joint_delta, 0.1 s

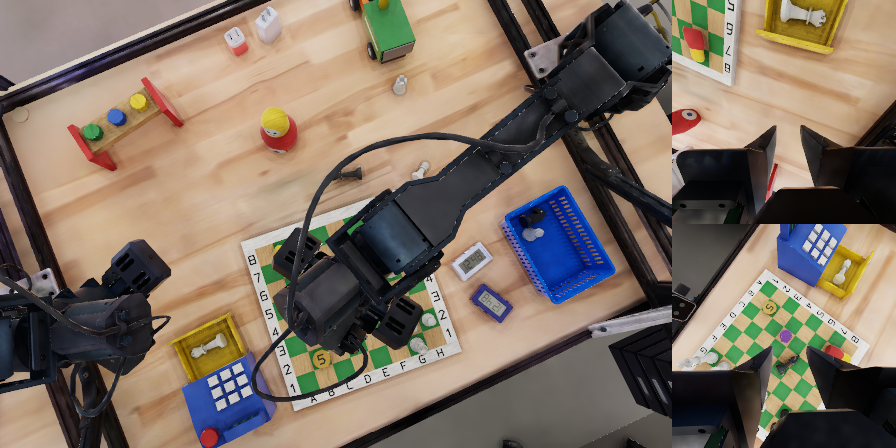R joints 15 126 109 -49 -8 -16, -151 36 108, -22 36 -91, 85 53 0, 38. L joints -17 63 43 -63 -14 58, -13 278 102, 19 -20 -96, -25 94 -24, 27. Camera -115 16 704, 10 -5 -99, -42 -91 0

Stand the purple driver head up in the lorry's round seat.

R500500500500500500501 L440488489505487542499
